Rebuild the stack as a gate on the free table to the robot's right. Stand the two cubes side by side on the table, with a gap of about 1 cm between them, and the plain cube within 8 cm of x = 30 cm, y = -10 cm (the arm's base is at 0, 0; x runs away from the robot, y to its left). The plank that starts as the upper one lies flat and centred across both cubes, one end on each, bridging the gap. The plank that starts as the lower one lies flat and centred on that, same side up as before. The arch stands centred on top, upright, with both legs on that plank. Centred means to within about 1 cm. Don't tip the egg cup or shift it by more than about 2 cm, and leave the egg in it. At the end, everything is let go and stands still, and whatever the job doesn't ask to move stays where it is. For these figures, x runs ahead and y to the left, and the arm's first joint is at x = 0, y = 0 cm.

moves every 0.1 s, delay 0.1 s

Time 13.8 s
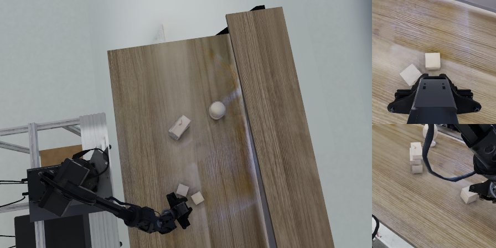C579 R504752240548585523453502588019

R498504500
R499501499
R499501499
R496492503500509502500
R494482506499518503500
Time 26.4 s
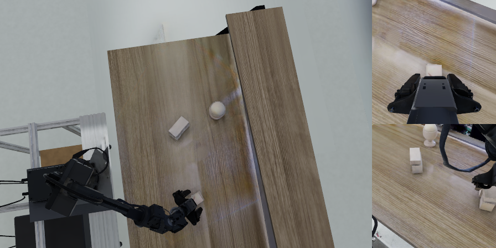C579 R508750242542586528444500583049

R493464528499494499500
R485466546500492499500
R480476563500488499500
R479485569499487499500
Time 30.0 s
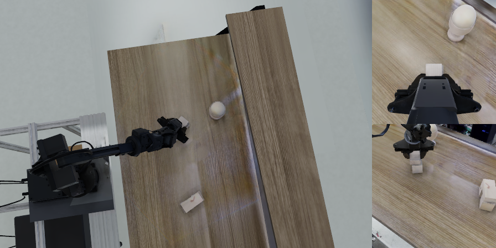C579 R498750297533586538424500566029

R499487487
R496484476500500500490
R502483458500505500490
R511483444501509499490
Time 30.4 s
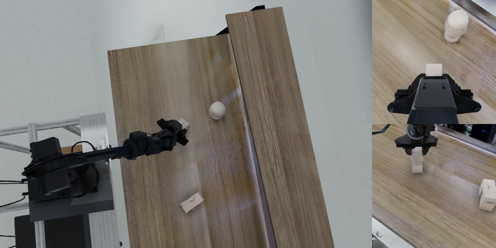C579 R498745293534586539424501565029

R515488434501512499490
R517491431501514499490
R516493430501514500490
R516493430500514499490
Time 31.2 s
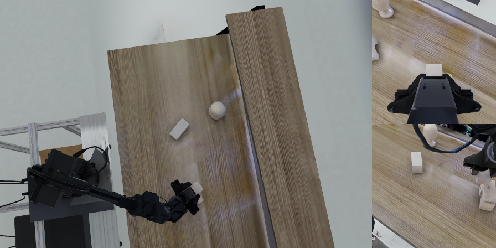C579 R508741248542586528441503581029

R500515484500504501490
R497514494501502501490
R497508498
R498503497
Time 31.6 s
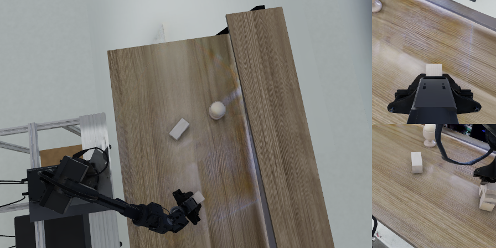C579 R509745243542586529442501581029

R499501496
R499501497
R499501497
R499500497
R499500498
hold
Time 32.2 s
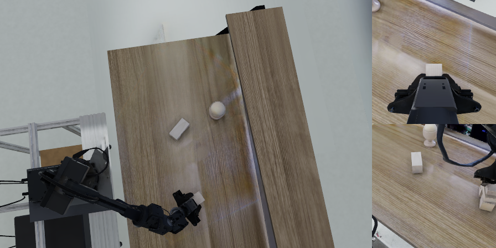C579 R509745242543586528443501582029

hold
hold
R500499500500500500523
R500498500500500500523
R501483504499499500516
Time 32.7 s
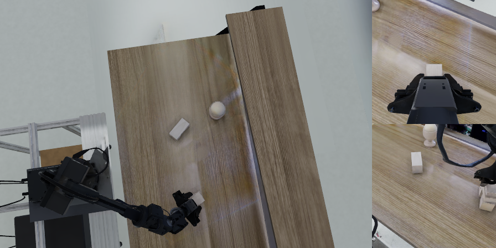C579 R509746242543586528443501582041

R501468507498498499500
R493468528498494500500
R486473548498492501500
R483486565498487502500
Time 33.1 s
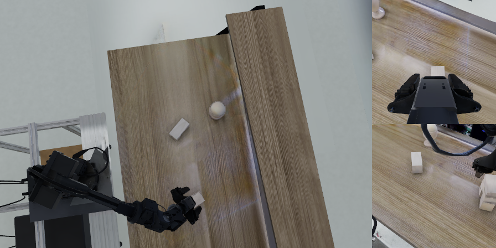C579 R507738247543586527445502583050

R481496570497485501500
R481506570497484502500
R481509570497484502500
R482515564497486502500
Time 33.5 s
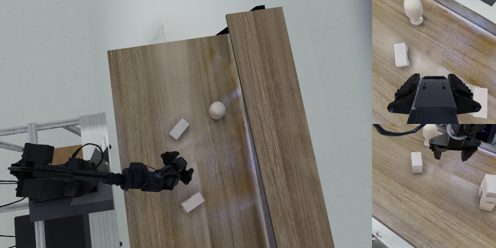C579 R500737272535589531432501574050

R483519559498487503500
R490522543499491503500
R496524529499493502500
R499520516499497502500
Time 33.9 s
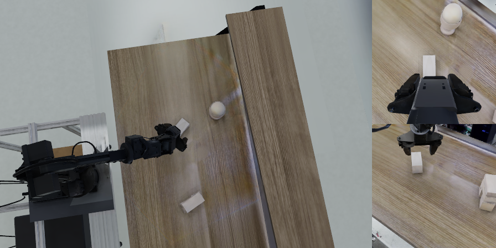C579 R496743291530589533424502565050

R500515509
R502506506500499500500
R503500505
R502498504
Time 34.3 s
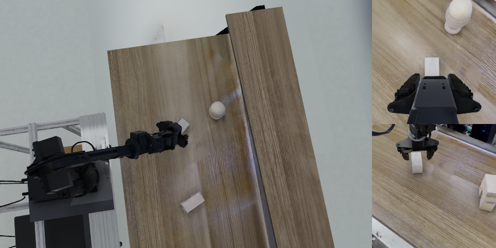C579 R497748293529590532423501564050

R501499503
R499501503
R499501503
R500500503
R500499503
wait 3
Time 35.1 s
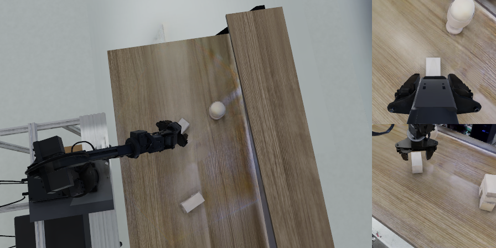C579 R496749293528590532423501564050

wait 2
R503510504
R507519507
R506520507
R505516506
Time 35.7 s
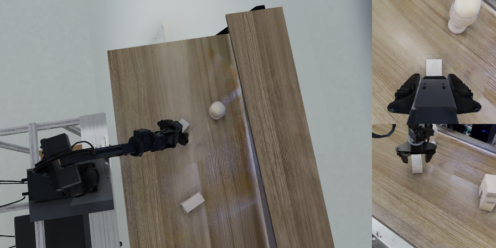C579 R497753295527591532423501563050

R504508505
R503504503
R503501502501500498470
R503499501501501498470
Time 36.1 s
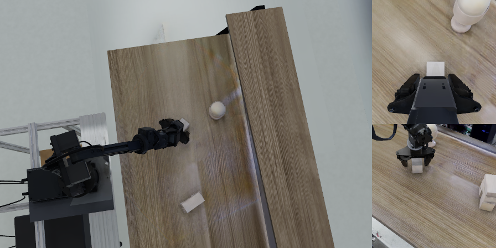C579 R497757296526591532422500563050

R502498499500501499482
R501497499500500499490
R501493499500500499490
R501490498500500500490
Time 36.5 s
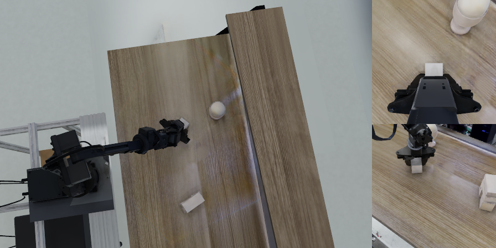C579 R498757297527590533423500563031

R499486487
R498480477500501500490
R506473459500505498490
R514470446500509497490
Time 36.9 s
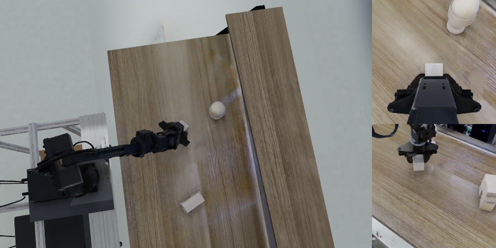C579 R498751293527590533423500563031

R516472436500512497490
R514475432499513498490
R516478431499514498490
R515482430499514499490
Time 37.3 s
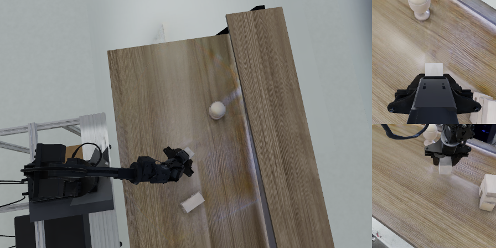C579 R501744273530591530430500571031

R512485435500512500490
R511488441500510499490
R508499456500508499490
R507506467500507499490
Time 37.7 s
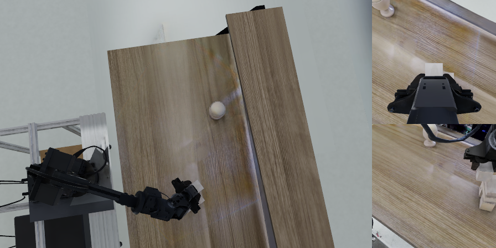C579 R508737248536590525441502581031

R501512483501504500490
R497514492501502501490
R497508497
R499502497
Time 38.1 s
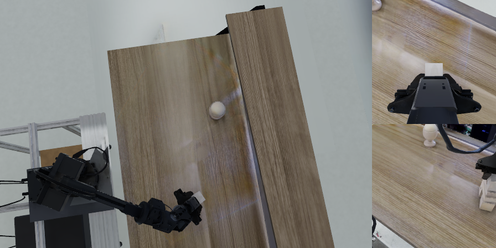C579 R509741243536590524442501582031

R499501497
R499501497
R499501497
R499501497
R499500498
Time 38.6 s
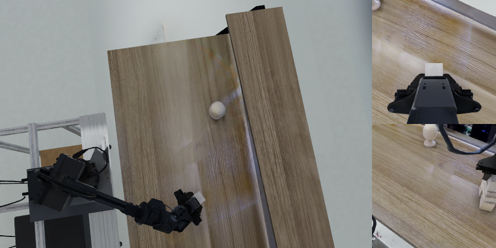C579 R509741243536590524443501582031

hold
hold
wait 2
R500499500500500500520
R499498500500501501520
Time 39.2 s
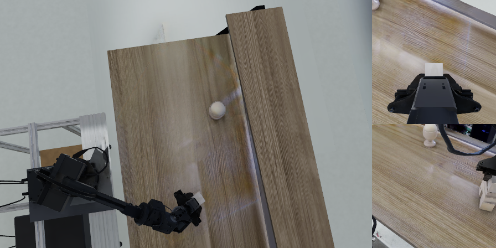C579 R508741242536590524443501582033

R497485497499500500514
R494473494
R487463489498499499500
R480460484497499499500
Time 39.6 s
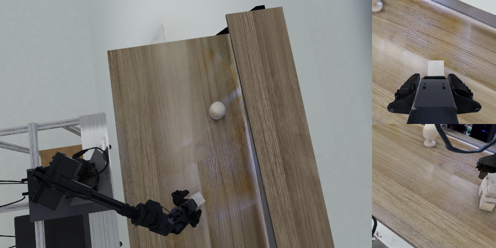C579 R506737242535590525443499582050

R480467483
R482475484
R486484488
R489489491
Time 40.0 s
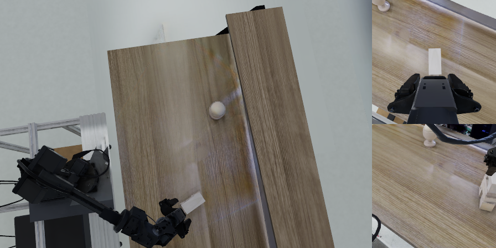C579 R499727236536590524444500583050

R494494495
R497496498
R498497500
R499497500
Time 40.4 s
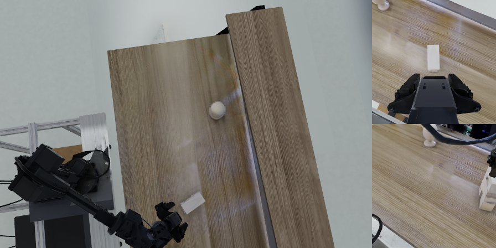C579 R498725235537590523445501583050

R499497500
R499498500
R499498500
R500498499
R500498499
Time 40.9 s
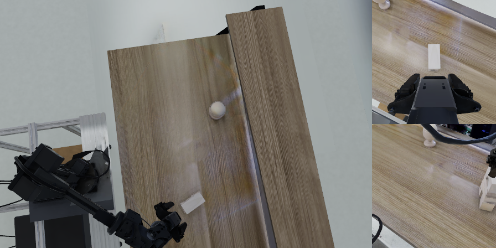C579 R497725235536590523444501583050

hold
hold
hold
hold
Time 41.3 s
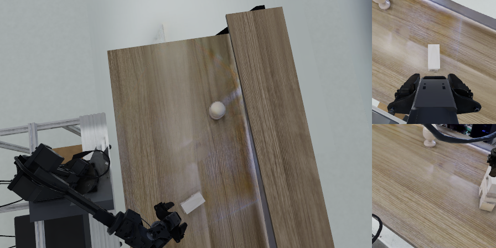C579 R497725234536590523444502583050

hold
hold
hold
hold
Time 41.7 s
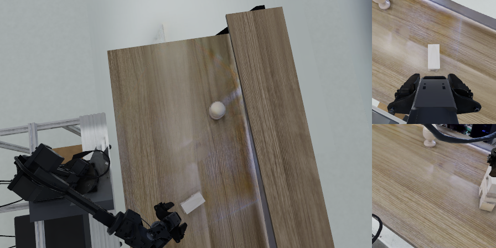C579 R497725234536590523444502583050

hold
hold
hold
hold
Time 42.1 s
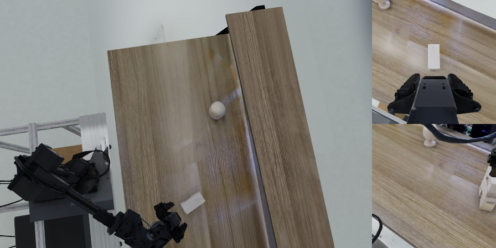C579 R497725234536590523444502583050

hold
hold
hold
hold
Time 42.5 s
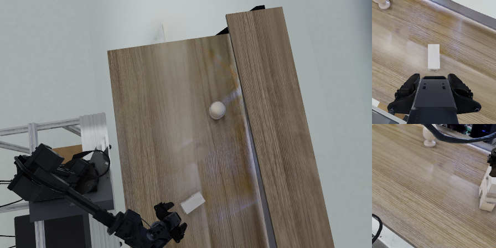C579 R497725234536590523444502583050

done
